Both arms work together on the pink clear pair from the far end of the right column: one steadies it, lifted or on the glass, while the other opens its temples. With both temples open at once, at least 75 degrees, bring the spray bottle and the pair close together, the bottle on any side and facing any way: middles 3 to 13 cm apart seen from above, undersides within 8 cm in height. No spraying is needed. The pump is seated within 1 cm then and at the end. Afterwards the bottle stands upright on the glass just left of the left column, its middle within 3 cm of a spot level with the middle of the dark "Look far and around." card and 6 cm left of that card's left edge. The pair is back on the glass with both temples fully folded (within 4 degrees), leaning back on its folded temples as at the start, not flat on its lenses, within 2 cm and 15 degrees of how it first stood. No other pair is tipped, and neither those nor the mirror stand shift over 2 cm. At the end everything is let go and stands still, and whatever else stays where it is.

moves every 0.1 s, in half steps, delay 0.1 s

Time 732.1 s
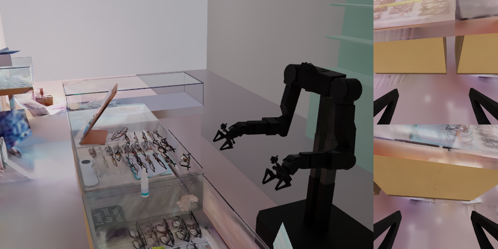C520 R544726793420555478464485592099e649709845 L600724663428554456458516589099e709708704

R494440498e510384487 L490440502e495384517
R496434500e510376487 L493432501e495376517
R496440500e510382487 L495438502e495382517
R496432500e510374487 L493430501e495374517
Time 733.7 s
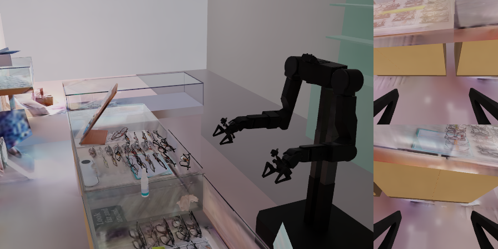C520 R544717793419554477464484592099e649697844 L599715663427553457458516590099e709696705

R501468503e507438494 L501466498e499438508
R498466504e504444495 L501466498e499444508
R501466503e504448495 L502466496e499450506
R503468499e503454497 L503466499e500454504
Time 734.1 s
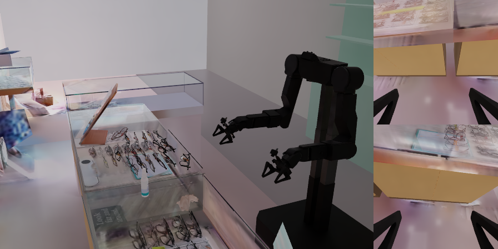C520 R544717793419554477464485592099e649694843 L598715663427553457459516590099e708693706

R502468501e503460499 L503466499e501460503
R502472501e503466499 L500470500e501466503
R502478501e503472499 L500476500e501472503
R500484500e503478499 L500482500e501478503
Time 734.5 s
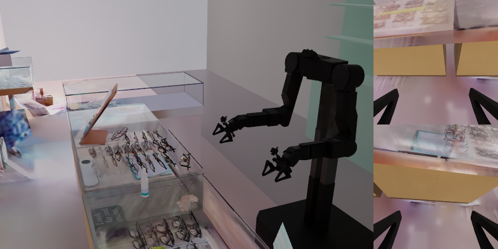C520 R543714793419554478464485592099e649691843 L599713663427553457458516590099e708691706

R503490499 L500488500
R501492498 L500492500
R501494498 L500494500
R500496500 L500496500
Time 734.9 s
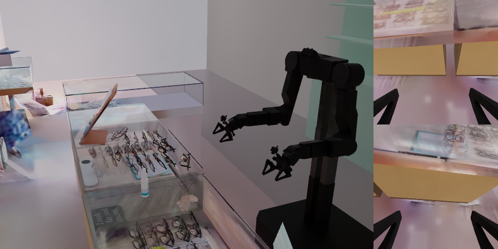C520 R544713793419555478464485592099e649690843 L599712663428554457458516589099e708689706

R501496498 L498494499
L500494500
L500496500
L500496500
L500496500
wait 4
R518462510496496500500 L519464506502504501500
R535426519494490499500 L538430514505510504500
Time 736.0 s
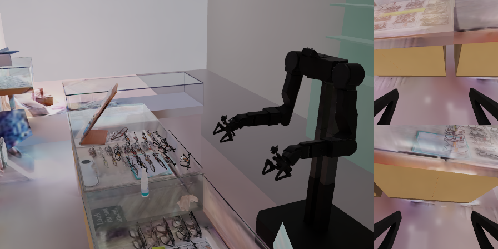C520 R545713793420555477463485592099e650690844 L599711664427554457459516590099e709689706

R539398530494490504500 L550406515503512508500
R531388539494490508500 L557408509502510505500
R532388533492490508500 L552406516504510506500
R537394531493490506500 L550406515501510507500
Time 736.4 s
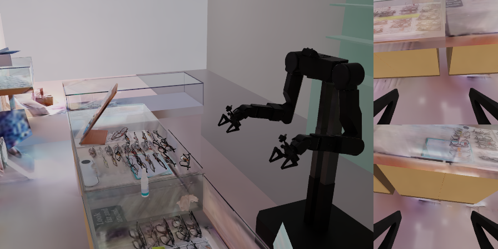C520 R554698796423555467456492589099e655689852 L607695668423554466466509594099e718688704

R538392529493488506500 L552408516501510507500
R539394532495488507500 L554412516502512505500
R538394534495490507500 L552410516502512505500
R541396531495490507500 L551410513502510505500
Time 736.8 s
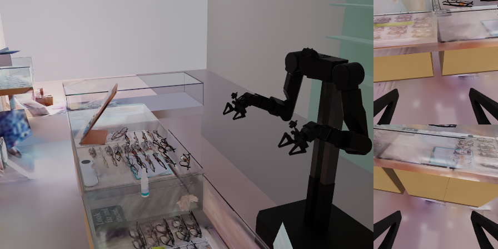C520 R563678802428554457448499585099e658685862 L618676672418552477474503597099e726685700

R539396530495490507500 L550408515502510505500
R541398531495488507500 L551410517502510505500
R522432520499494506500 L534444508498506504500
R504470510504500506500 L513480501
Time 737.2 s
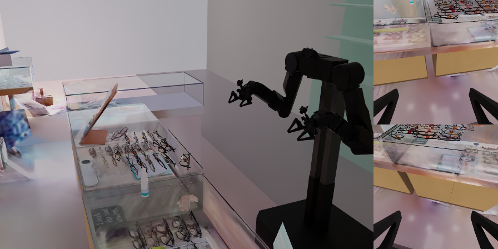C520 R571661807430550450442500582099e658682869 L626659675414549483481500598099e731682695

R500492500 L504506502
R498494499 L503508499
R498494499 L503508499
R500494500 L503508499
R501496498 L503506499
R499496497 L501504498
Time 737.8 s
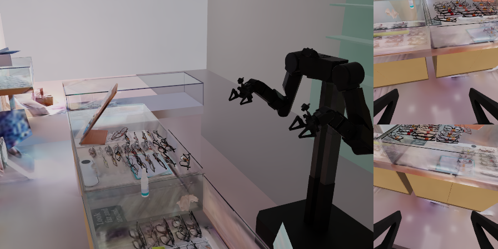C520 R571661807430551450442500582099e658681870 L627660675415549483481500598099e732681695

R501496498
hold
R500496500
hold
